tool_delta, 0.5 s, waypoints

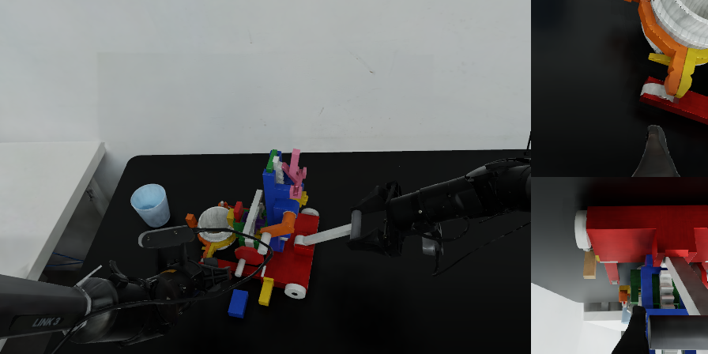R 143 502 337, -74 65 19, -25 0 -97, 67. L -143 554 288, 9 77 63, 99 -16 5, 47. Camera 635, -3 73 68, 100 4 0

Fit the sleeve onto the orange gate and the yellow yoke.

R500500500500500500459 L412547466495509532501
